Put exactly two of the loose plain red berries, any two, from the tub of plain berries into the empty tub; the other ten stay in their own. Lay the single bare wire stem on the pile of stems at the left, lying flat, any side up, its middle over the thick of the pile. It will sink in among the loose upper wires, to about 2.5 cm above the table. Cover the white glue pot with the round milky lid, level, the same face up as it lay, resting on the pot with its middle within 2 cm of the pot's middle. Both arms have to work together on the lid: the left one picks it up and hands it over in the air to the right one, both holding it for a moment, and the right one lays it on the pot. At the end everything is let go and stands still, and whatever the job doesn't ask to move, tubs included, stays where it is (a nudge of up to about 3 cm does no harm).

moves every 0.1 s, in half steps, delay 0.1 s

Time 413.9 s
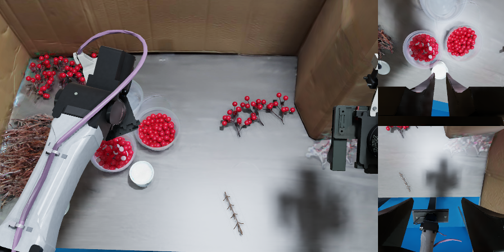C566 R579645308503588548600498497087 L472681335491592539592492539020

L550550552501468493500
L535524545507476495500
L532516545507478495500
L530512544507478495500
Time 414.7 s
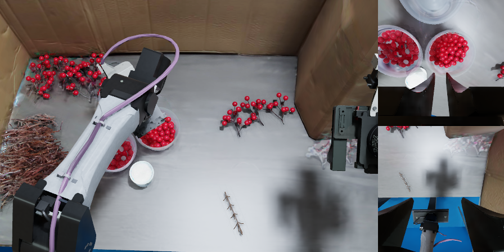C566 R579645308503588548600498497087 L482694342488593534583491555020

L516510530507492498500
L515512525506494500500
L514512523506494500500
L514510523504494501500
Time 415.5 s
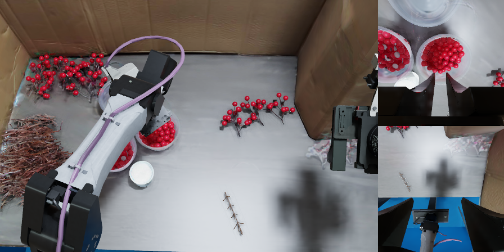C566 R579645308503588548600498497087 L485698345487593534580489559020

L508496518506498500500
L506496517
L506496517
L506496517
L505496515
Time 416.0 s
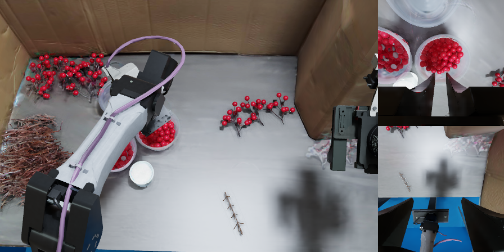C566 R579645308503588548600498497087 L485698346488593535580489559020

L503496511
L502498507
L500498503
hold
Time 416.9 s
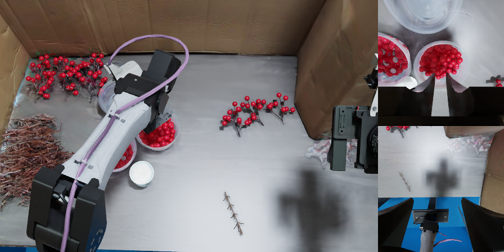C566 R579645308503588548600498497087 L483702348479591535580495560020

L484544496489502512500
L488536495490502508500
L491530495492502506500
L491528495490502505500
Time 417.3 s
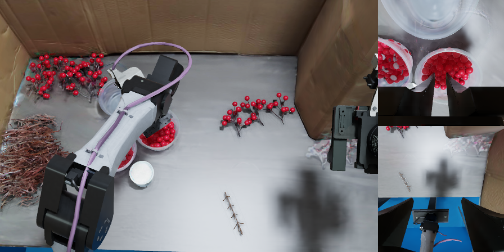C566 R579645308503588548600498497087 L482709347475592530579502561020

L493520496493502505500
L493512496
L493502496
L493500496
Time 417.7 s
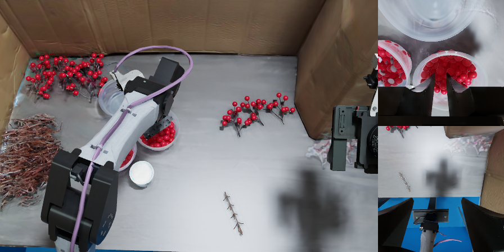C566 R579645308503588548600498497087 L482711347474593528579504561020

L493500496
L494500497
L498500490494502497500
L504502484493502496500
L506502487494502495500
L511502483492502490500
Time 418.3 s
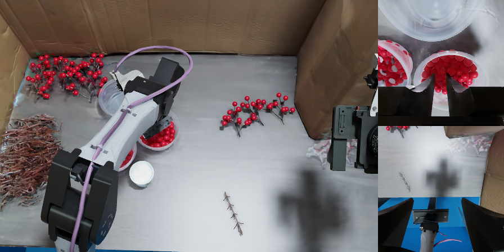C566 R579645308503588548600498497087 L481711347474593527580504560020

L513504480491500489500
L515504478488500489500
L513506480490500491500
L512508484491500489500
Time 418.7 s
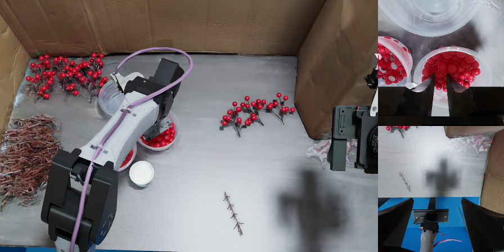C566 R579645308503588548600498497087 L482712344476594524580505560020

L509508490494500492500
L509508490494500492500
L507506490494500495500
L505506488494498495500
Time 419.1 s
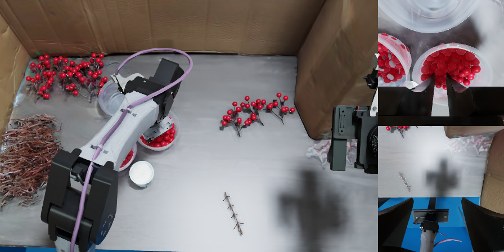C566 R579645308503588548600498497087 L483712344478595523580504559020

L505506491496498496500
L505506491496498496500
L504506493
L503506494
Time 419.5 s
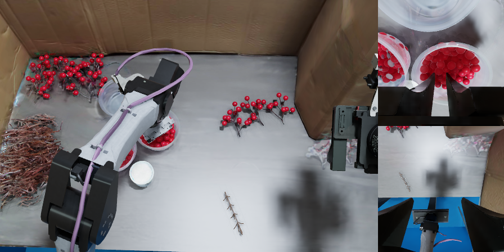C566 R579645308503588548600498497087 L484712344479595523580503559020

L501504496
L500502497
hold
hold
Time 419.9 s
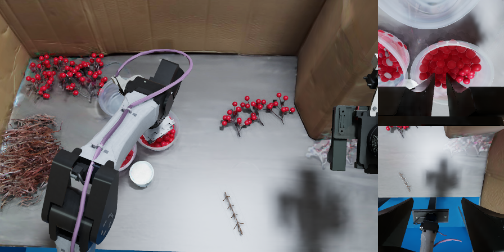C566 R579645308503588548600498497087 L484712343480596522580503560020

hold
L499500499500502500480
L499502499500502500480
L499502499500502500488
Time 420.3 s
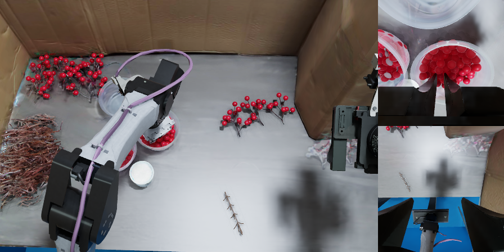C566 R579645308503588548600498497087 L484712343480596521580503560012

L498502496499502501488
L498502496499502501488
L500490500501500499490
L499478501504500498490
L502450504513500495490
L503420508521502492490
L505392510528500490490
L506378511532500489490
L503410508524500492490
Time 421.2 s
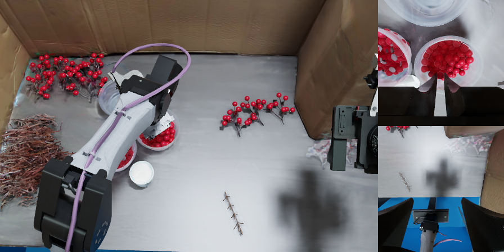C566 R579645308503588548600498497087 L485702344484594530580495560012

L499446504513500495490
L499474501507500498490
L500478503
L500478503507500498490
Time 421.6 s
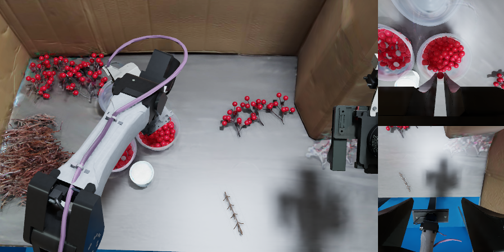C566 R579645308503588548600498497087 L485698344485593533580492560012

L500478503507500498490
L500478503
L500482503
L500488503
L499496501
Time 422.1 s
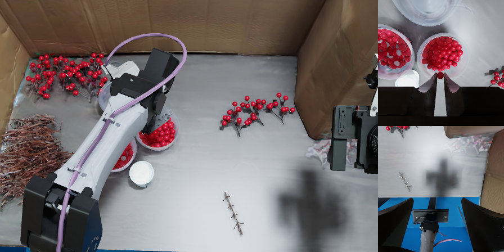C566 R579645308503588548600498497087 L485695345486592536580489559012

hold
hold
hold
hold
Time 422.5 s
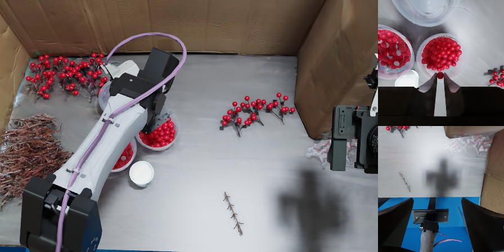C566 R579645308503588548600498497087 L485695345486592536580489559012

L481492521497516503490
L462484541496530504490
L449478562493544505490
L442488572492550506490
L446514567486556506490
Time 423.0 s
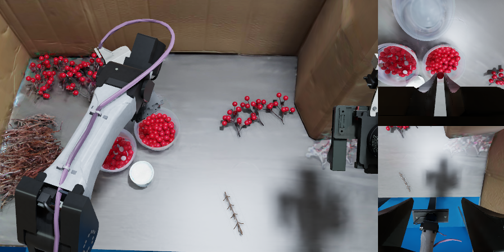C566 R579645308503588548600498497087 L477689353489591539588490547012

L452528564486560506490
L455540564487560505490
L455548561487560505490
L457560556487560505490
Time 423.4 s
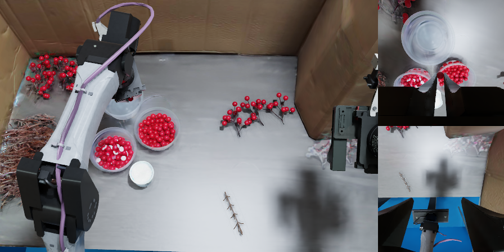C566 R579645308503588548600498497087 L468691363495593537597497523012

L460570553487560505490
L472578539489546501490
L483578528493530499490
L492572520496516496490
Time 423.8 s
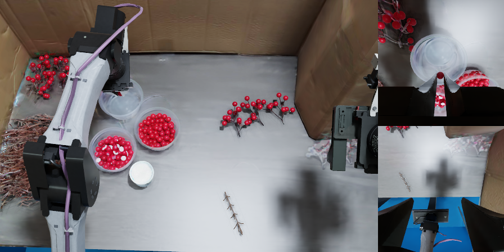C566 R579645308503588548600498497087 L463700370499594534600500501012

L496556507493510496490
L496564496490506496490
L496568496490504496490
L497568492487502496490
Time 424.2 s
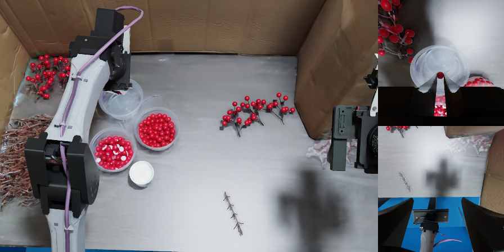C566 R579645308503588548600498497087 L463704372501593536600500498012

L497558494490502496490
L498556496491500495490
L497560492490500496490
L497556492490500496490
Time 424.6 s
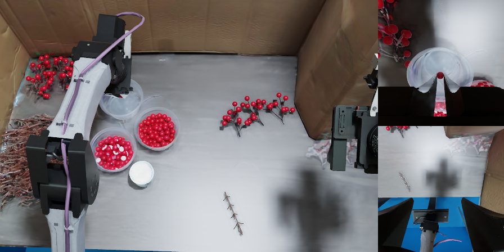C566 R579645308503588548600498497087 L463708372501594535600500497012

L497554494490500496490
L497546494491500495490
L497542494491500495490
L497542492490500496490
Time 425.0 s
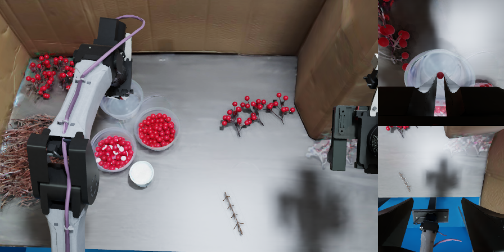C566 R579645308503588548600498497087 L463710371501594535600500497012

L497538494490500496490
L497538494490500496490
L497538494491500495514
L498532496493500496508
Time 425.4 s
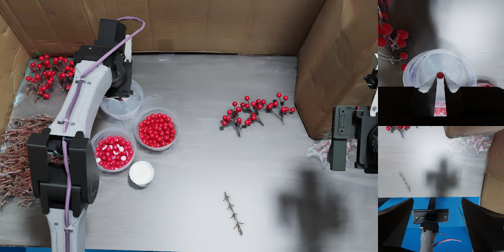C566 R579645308503588548600498497087 L462712371501594533600499498013

L500520497494500497506
L501510499
hold
L500494503
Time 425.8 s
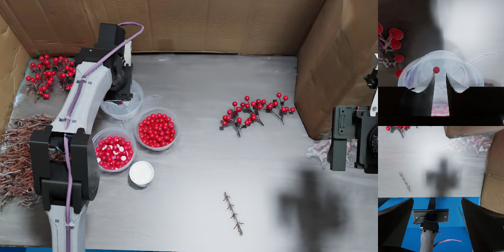C566 R579645308503588548600498497087 L462715370502595530600498498020

L502492504
L500492506
L500492506
L500494506
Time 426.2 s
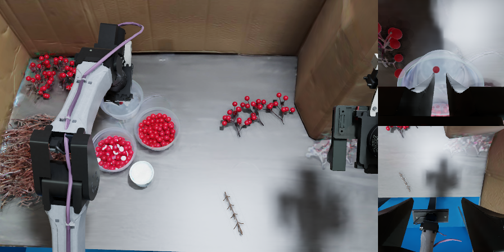C566 R579645308503588548600498497087 L462715370503595531600498498020

hold
hold
hold
hold
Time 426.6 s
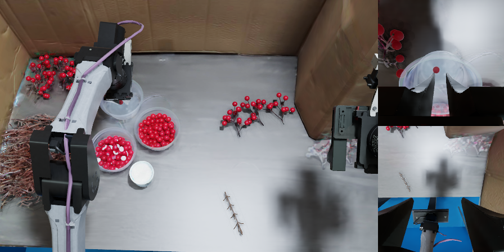C566 R579645308503588548600498497087 L462714371503595531600498498020

hold
L500468500
L500434500
L511414499506496500500
L518412498508490500500
L529428483506474497500
